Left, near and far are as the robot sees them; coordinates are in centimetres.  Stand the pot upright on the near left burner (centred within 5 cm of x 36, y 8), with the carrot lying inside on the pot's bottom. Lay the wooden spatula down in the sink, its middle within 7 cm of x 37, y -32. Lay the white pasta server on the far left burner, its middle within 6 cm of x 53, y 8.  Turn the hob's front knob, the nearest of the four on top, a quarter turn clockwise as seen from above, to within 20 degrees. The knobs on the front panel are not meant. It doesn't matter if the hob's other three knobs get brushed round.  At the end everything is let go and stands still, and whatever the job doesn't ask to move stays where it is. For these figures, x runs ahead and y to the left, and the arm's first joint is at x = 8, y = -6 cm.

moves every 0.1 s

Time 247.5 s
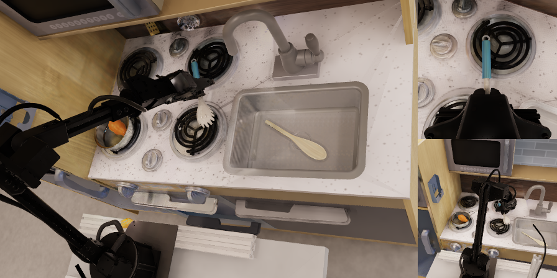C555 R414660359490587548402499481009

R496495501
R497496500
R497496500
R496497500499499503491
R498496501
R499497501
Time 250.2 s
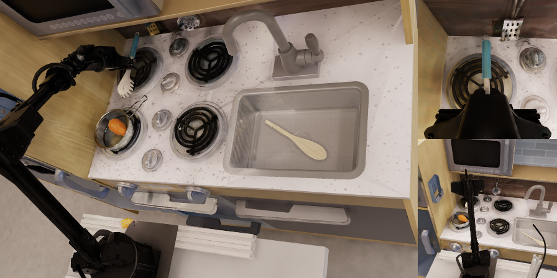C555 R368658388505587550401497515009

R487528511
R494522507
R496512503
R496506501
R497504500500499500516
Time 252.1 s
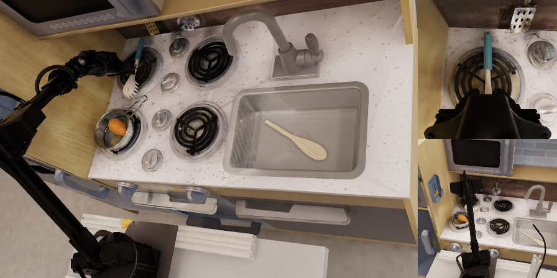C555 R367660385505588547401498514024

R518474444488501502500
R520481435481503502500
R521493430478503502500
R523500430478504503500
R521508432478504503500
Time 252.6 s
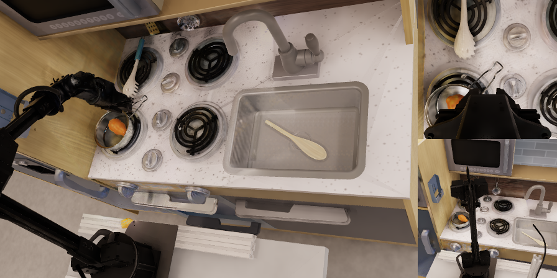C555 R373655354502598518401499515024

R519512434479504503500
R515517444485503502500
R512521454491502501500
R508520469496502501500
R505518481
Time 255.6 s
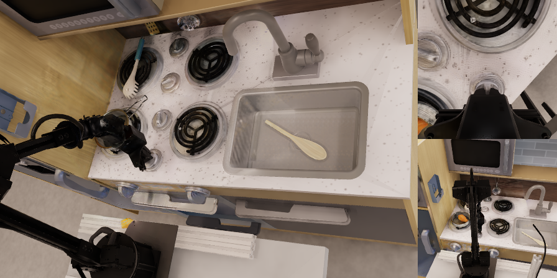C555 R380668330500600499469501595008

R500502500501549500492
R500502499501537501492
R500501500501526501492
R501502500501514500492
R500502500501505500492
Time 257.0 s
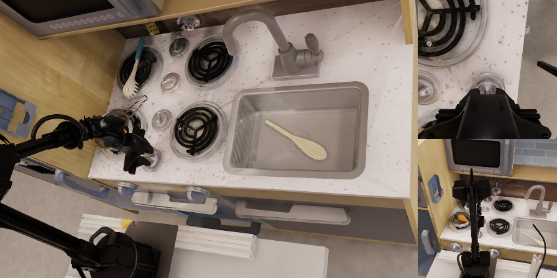C555 R380668330500600499519501598024

hold
hold
hold
hold
R507492501
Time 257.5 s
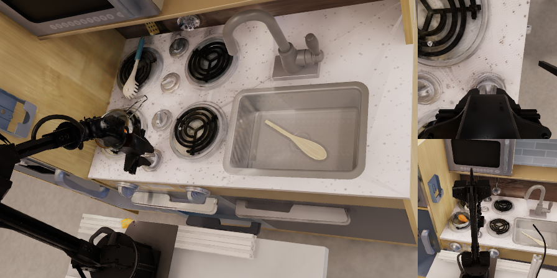C555 R380668330500600500518500598024

R515482503
R536476508499499500500
R554472511499499500500
R570477516500499500531
R576483514499498500531
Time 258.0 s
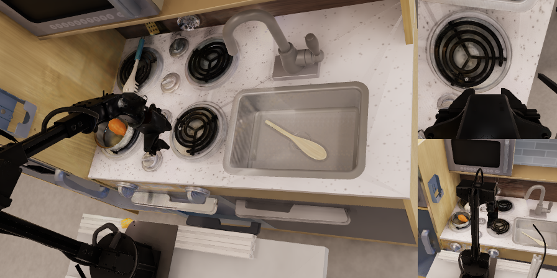C555 R400659337501600502507498600045

R579490512498498501519
R578495510497497501500
R571498509498499502500
R564499507498499502500
R550500504497501502500
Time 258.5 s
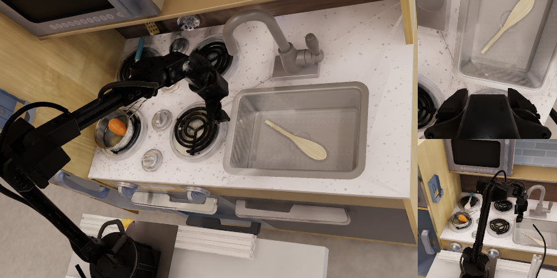C555 R433657344502600502499498600055

R539501502498502502500
R520501499498501502500
R507500496497501502500
R501498496498500502500
R500497497
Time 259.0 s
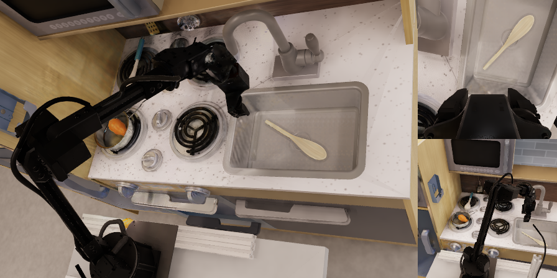C555 R440658346502600502500498600055

R500497497
R500497497
R500497497
R501498498
hold
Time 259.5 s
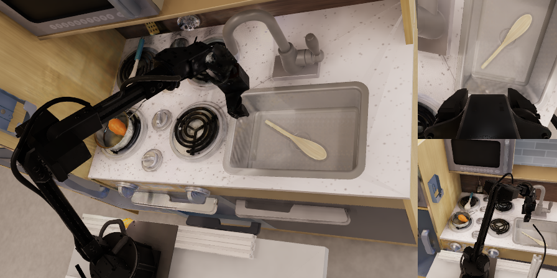C555 R440658345500600500500500600055

hold
hold
hold
hold
hold
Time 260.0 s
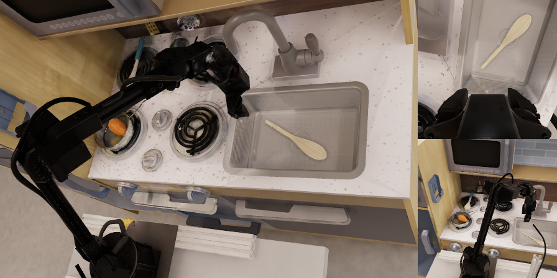C555 R440657345500600500500500600055

hold
hold
hold
hold
hold
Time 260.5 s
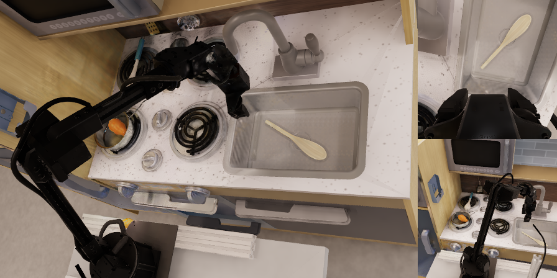C555 R440657345500600500500500600055

hold
hold
hold
hold
hold
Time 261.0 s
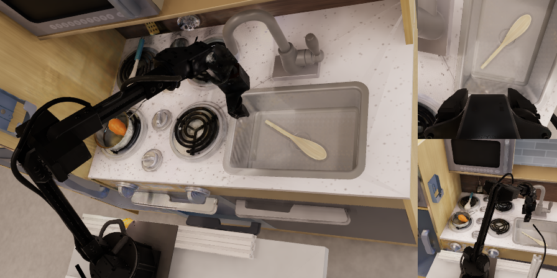C555 R440657345500600500500500600055

done
